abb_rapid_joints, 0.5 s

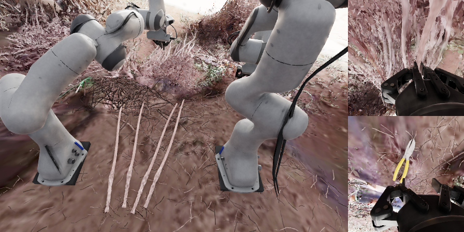R joints -46 -3 32 -156 2 162 -3, 425 -501 112, 13 -4 -99, 25 97 0, 72. L joints 128 -66 -136 -55 -41 123 -5, 748 -7 138, 26 -4 -96, 20 98 1, 11. Camera -406 -126 773, 65 3 -76, 3 -100 0
T_ROB_R: MoveAbsJ [-46.4,-2.6,31.8,-155.7,2.0,161.9,-2.9], vmax, fine, tool0;
T_ROB_R: g_MoveTo 72.0;
T_ROB_L: MoveAbsJ [128.3,-65.8,-136.2,-55.1,-40.6,123.2,-4.8], vmax, fine, tool0;
T_ROB_L: g_MoveTo 11.2;

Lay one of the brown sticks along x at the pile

T_ROB_R: MoveAbsJ [-46.5,-2.3,31.8,-155.4,2.0,161.9,-2.9], vmax, fine, tool0;
T_ROB_R: g_MoveTo 71.6;
T_ROB_L: MoveAbsJ [130.1,-66.9,-137.4,-52.8,-40.5,122.9,-5.2], vmax, fine, tool0;
T_ROB_L: g_MoveTo 0.3;
